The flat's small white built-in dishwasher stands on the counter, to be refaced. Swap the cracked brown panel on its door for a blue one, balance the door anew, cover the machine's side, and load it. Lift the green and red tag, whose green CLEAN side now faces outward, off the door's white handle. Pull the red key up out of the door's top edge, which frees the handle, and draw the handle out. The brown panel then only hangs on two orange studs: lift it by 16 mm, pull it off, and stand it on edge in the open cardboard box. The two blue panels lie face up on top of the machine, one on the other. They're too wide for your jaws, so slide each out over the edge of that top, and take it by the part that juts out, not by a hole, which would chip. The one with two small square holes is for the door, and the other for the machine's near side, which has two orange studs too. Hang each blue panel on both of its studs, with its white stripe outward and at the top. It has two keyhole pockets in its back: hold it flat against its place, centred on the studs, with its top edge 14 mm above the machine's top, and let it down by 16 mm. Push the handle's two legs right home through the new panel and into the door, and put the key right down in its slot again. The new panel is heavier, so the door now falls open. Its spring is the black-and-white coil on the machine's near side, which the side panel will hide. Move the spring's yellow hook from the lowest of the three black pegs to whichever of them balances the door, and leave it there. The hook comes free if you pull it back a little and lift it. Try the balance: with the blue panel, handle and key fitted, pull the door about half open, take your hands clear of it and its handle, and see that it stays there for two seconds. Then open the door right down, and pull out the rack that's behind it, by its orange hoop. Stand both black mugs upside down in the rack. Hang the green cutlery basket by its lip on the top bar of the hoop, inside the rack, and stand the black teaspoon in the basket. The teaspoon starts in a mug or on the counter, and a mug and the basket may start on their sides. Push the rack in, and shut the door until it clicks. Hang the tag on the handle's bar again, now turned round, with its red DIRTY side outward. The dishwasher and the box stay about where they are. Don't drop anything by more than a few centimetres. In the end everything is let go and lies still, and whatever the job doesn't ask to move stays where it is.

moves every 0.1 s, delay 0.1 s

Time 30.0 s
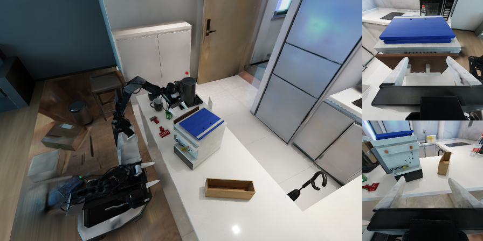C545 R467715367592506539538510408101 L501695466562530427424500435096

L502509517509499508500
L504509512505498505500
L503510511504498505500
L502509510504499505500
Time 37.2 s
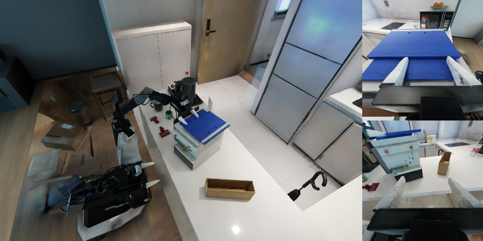C545 R467715367592506539538510408101 L517692444564519425424500435096

L486499527
L485497527
L480497529
L475496535
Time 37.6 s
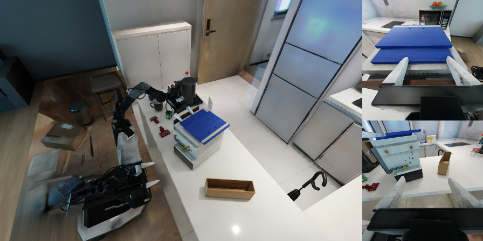C545 R467715367592506539538510408101 L510692452563520425424500436096

L486495526
L488499526504498502500
L488505530507499505500
L490504530506498505500
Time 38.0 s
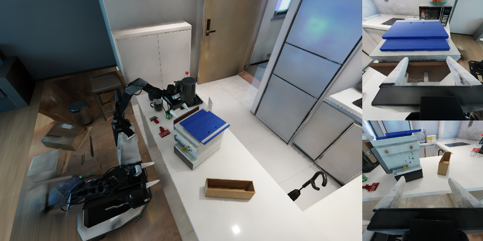C545 R467715367592506539538510408101 L503694461563524426424500435096

L496503526508498505500
L498506520510499507500
L501504519508499506500
L503502514505499503500
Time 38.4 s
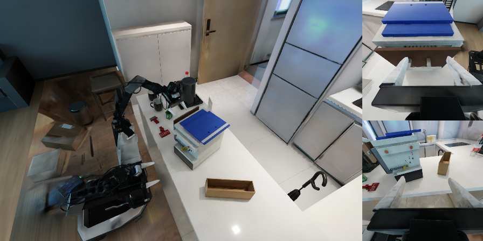C545 R467715367592506539538510408101 L500697469559539429423500436096

L503503513504499503500
L502503512505499503500
L503503513505498503500
L503502511504498502500
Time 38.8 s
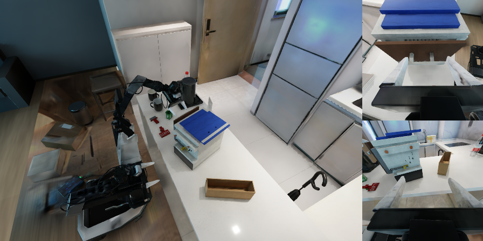C545 R467715367592506539538510408101 L500700472557547432423499436096

L503502511504499502500
L502502511504499502500
L503501512504499502500
L502499509
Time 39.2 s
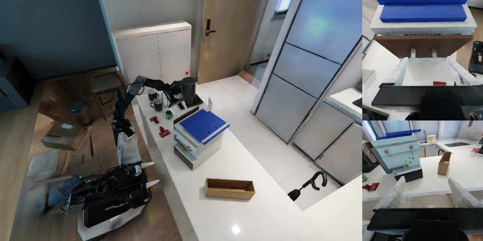C545 R467715367592506539538510408101 L500702474554553435423499436096

L503498507
L502498505
L501498505
L501497505
L501497505
L501498504
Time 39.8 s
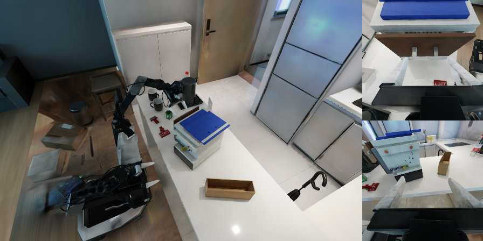C545 R467715367592506539538510408101 L501702475554555436424499435096

L501499502
L500498501
hold
hold
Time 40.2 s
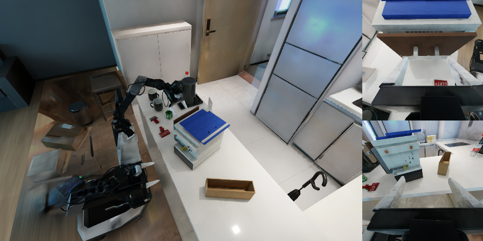C545 R467715367592506539538510408101 L501702476555554436424500435096

hold
hold
hold
L506505494
L510509489
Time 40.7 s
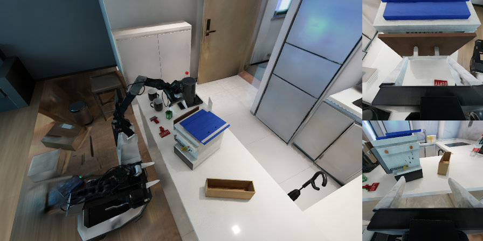C545 R467715367592506539538510408101 L501702476555554436424500435096

L511512486
L506510487
L505507489
L506505490
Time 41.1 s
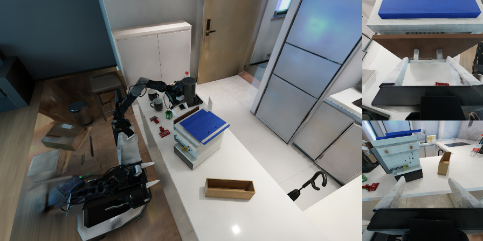C545 R467715367592506539538510408101 L504705473555555437425500434096

L506505489
L505506490
L504505491
L504505491
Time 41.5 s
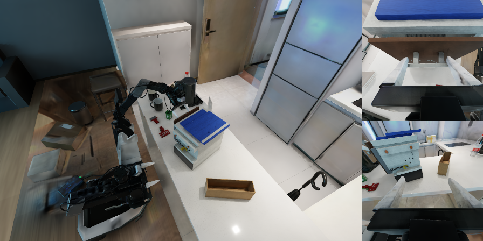C545 R467715367592506539538510408101 L506707471555554437425501434096

L505505490
L504504492
L502503494499500500460
L500501496499500500460
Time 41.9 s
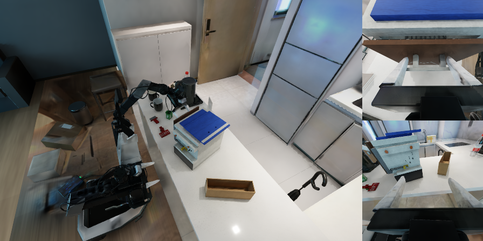C545 R467715367592506539538510408101 L508708470556554437425501434090

L499502496500500501460
L500501498500500500460
L500501499500500500460
L500500499500500500460
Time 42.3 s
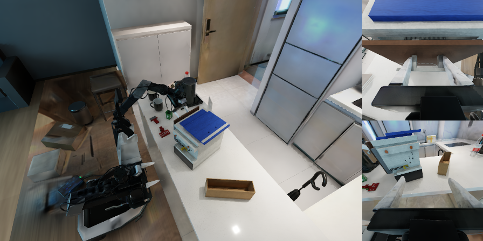C545 R467715367592506539538510408101 L508708469555554436424500434076

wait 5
L499500499
L495500504
L491500509
L492501508
L491501510
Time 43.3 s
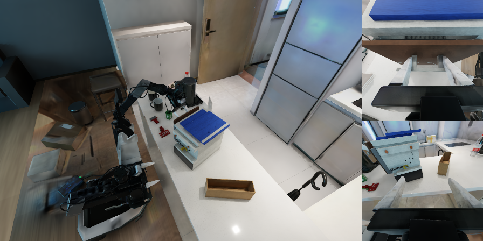C545 R467715367592506539538510408101 L507708470556553437425501434076

L492500510
L491501512
L493501508
L495500507
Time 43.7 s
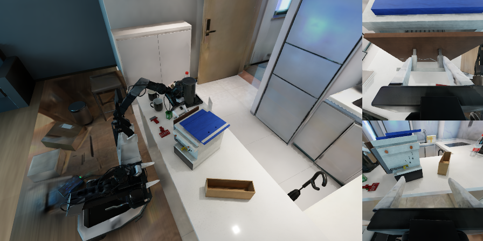C545 R467715367592506539538510408101 L504708472556554437425501434076

L495501508
L494500509
L493500509
L494500507
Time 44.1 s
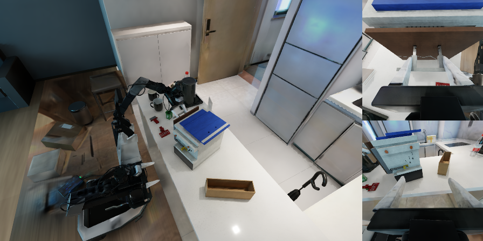C545 R467715367592506539538510408101 L502708474556554437425501434076

L497498505
L499496503
L499496503
L499497502
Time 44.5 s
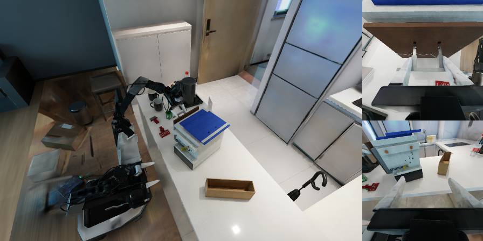C545 R467715367592506539538510408101 L501709475555555437425500434076

L499497502
L500497502
hold
hold
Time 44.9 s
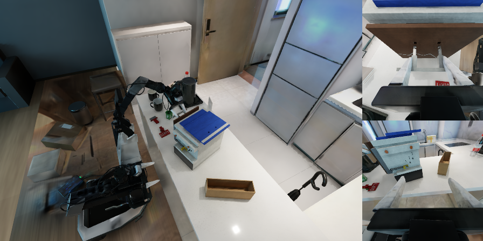C545 R467715367592506539538510408101 L501708476555554437425500434076

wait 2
L490497511498500498490
L480494522496499495490
L479494526496498496490
L483490519492497493490
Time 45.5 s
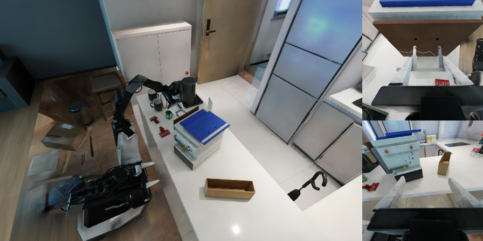C545 R467715367592506539538510408101 L497707480557550435425501434076

L487487512488497489490
L485487513486497488490
L484486513486497487490
L485487514486497487490
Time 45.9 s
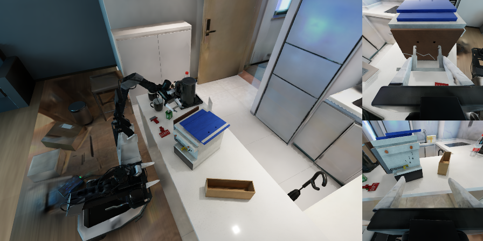C545 R467715367592506539538510408101 L492700486566528430427501432076

L485488513486497487490
L485488513486497487490
L485488513487497487490
L491495508493498493490
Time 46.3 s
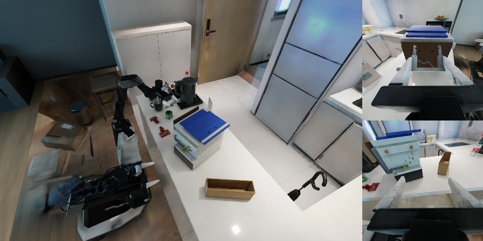C545 R467715367592506539538510408101 L486693490571500430430501429076

L497504503
L500505500
L500503500
L500503500
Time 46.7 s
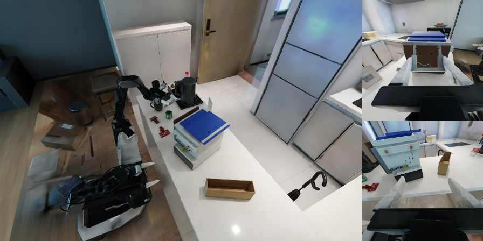C545 R467715367592506539538510408101 L484692492572495431431501428076

L501503500
L501502500
hold
hold
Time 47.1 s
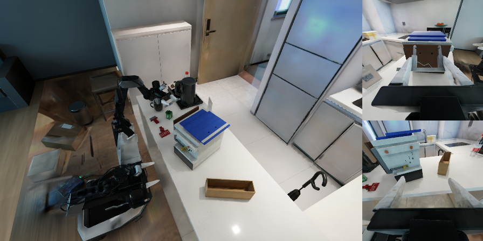C545 R467715367592506539538510408101 L485692492572495431431501428076

hold
R500499500
R502495501500499501500
R504489503500498502500
R506483506499496502500
R510478508499496503500
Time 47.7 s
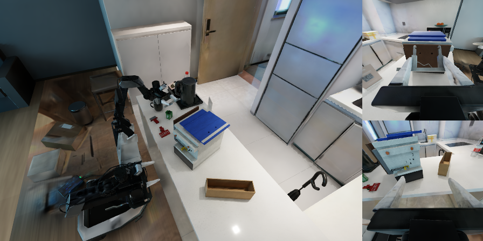C545 R468712367591507540539510409101 L485692492572495431431501428076

R513475512499495504500
R517474517498494505500
R521473524498493505500
R523474533497492505500
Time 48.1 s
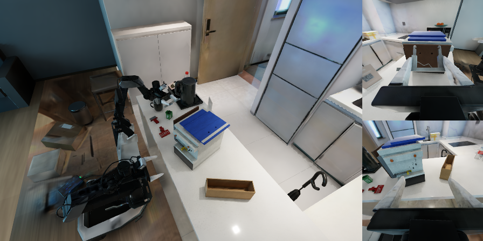C545 R473702372589511545544510411101 L485692492572495431431501428076

R525476538496493505500
R523479549496492505500
R520483557495492504500
R515489565494490504500
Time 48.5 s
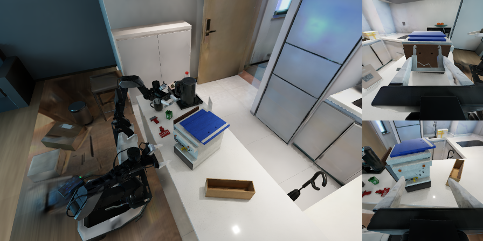C545 R482692386584517551550509414101 L485692492572495431431501428076

R510495569494491503500
R505499570495492502500
R497505571495492502500
R491508567495493501500
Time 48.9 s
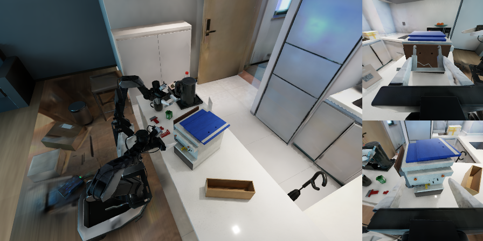C545 R485689411578522558559505419101 L485692492572495431431501428076

R486511562495494500500
R484512554496494500500
R484512545497495500500
R486509533498497500500
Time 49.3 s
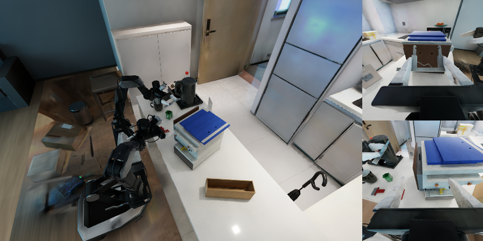C545 R481692432574525562564501423101 L485692492572495431431501428076

R490507521
R495503510
R498501503
hold
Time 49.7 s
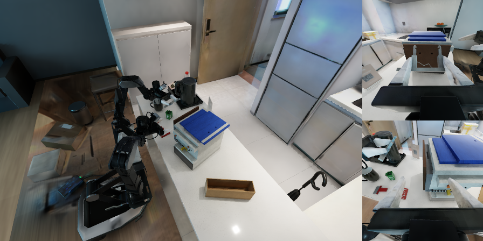C545 R478695439573526563566499425101 L485692492572495431431501428076

hold
hold
R504500505500499500460
R509501510500500500460
R513502512500501500460
